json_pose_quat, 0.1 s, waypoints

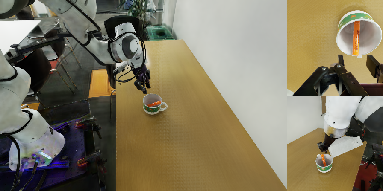R 533 106 196, 24 -27 -93, 71 71 -3, 41. Camera 302 -446 761, 25 65 -72, 94 -35 1
{"arm": {"position": [0.533, 0.106, 0.196], "rotation": [0.164, 0.374, 0.909, -0.081], "gripper": 0.041}}

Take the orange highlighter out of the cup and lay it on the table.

{"arm": {"position": [0.561, 0.120, 0.153], "rotation": [0.172, 0.420, 0.887, -0.080]}}
